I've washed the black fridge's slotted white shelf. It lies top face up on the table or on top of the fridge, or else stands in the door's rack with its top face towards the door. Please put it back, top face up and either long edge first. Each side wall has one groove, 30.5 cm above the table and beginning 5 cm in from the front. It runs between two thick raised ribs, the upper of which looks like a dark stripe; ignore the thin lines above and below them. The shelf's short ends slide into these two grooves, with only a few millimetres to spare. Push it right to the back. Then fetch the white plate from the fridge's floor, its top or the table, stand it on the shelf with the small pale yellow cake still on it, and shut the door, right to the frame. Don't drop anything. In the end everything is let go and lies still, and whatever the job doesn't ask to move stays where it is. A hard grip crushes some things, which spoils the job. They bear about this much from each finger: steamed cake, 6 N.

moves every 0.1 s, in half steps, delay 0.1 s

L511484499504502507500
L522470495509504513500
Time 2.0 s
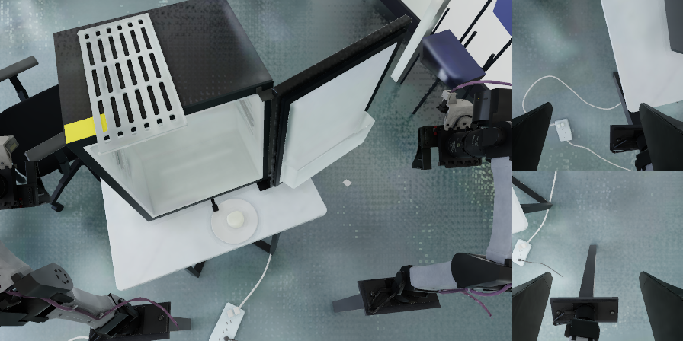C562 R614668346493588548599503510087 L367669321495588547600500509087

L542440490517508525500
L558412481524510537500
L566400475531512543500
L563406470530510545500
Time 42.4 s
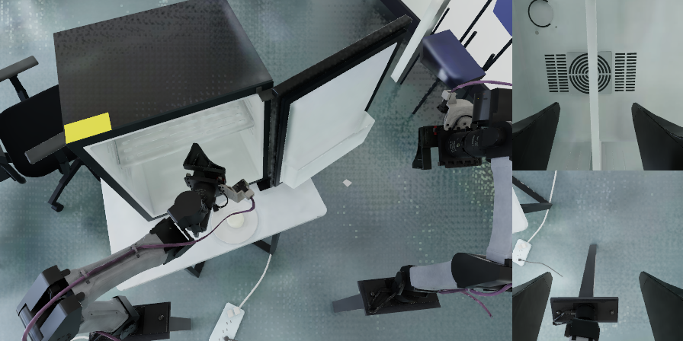C562 R614668346493588547599503510087 L466671353515500599498600501072

L491534452488486491500
L487530452491484487493
L487538445488484489493
L496552433486484490495
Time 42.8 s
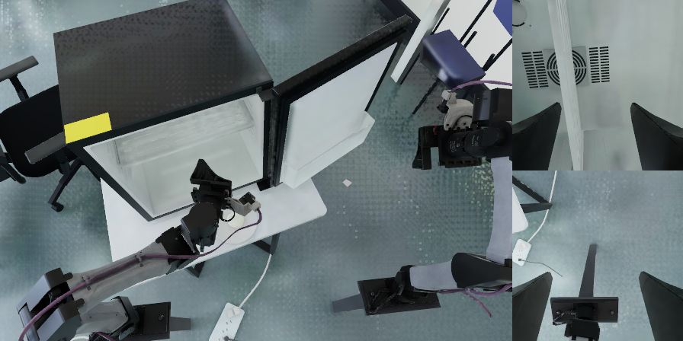C562 R614668346493588547599503510087 L469681344511512599498599489066

L490534450492486490500
L487532452495484488494
L489544446494484490494
L496556435492486492500
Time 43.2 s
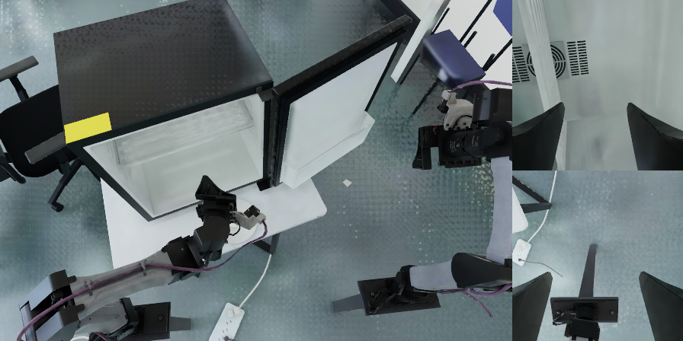C562 R614668346493588547599503510087 L470687337508517598500599483061

L491542452496486493500
L493546455498486493492
L496556450497488497492
L501570438494490500500
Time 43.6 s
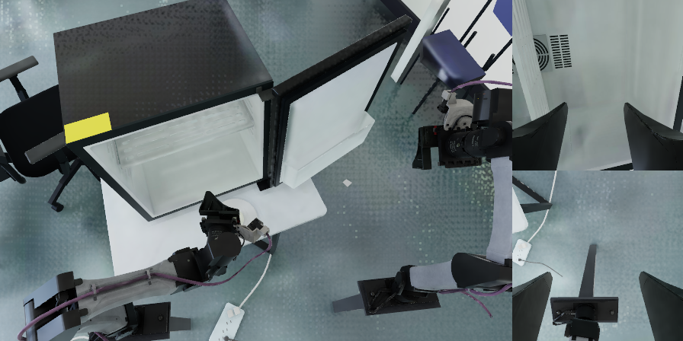C562 R614668346493588547599503510087 L472694329506521598503598479054

L494552457497490497500
L496546458499490496492
L500548451499492498492
L508558442498494500495
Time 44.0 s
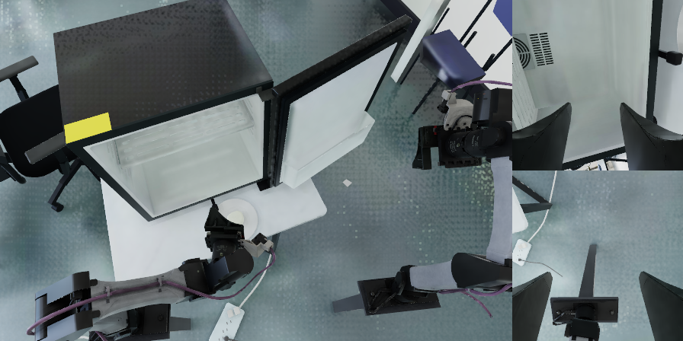C562 R614668346493588547599503510087 L474704321504526596501596474046

L512556443501494496493
L515552446502494492494
L518542453504494491500
L522540454505494487495
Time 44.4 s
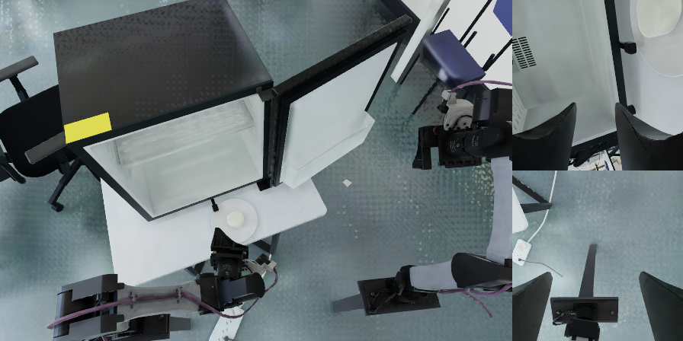C562 R614668346493588547599503510087 L476716311503532595493595469038

L522542454505496487495
L521544456505496487500
L517548455507496487500
L516546459508496485500
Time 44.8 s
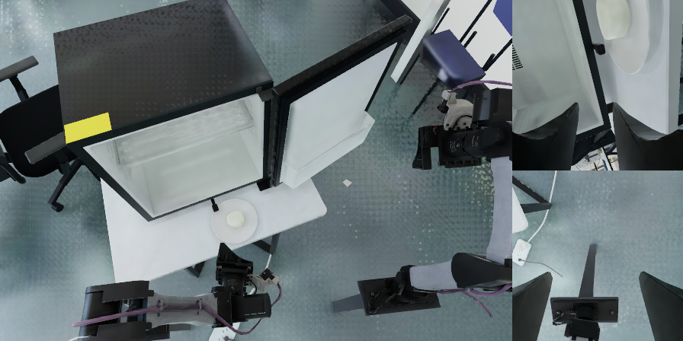C562 R614668346493588547599503510087 L478727303503534594492594467034

L515542463510498486500
L513526472510498486500
L510516494509498488495
L509510513509498490495
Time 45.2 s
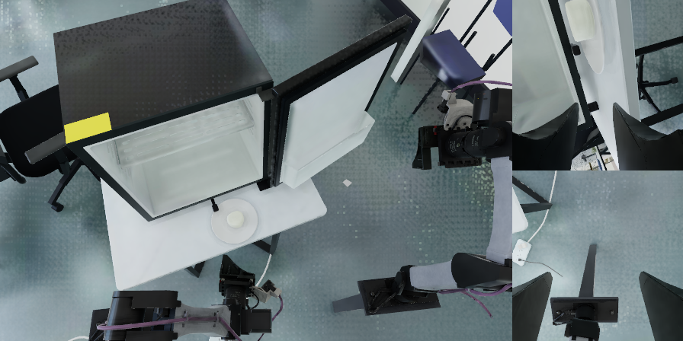C562 R614668346493588547599503510087 L480736297503534594494594466033

L505508520509498496500
L491504518510498509500
L482502522509498513500
L482498524510500511500
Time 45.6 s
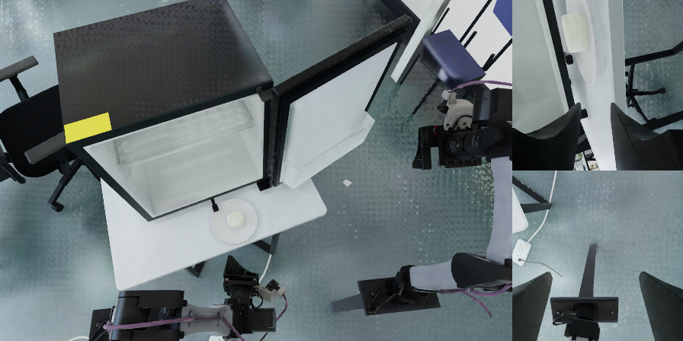C562 R614668346493588547599503510087 L484738298506533594502594466029

L481498526509500513500
L477496525508498516500
L480496524509498515500
L482498524507498512500
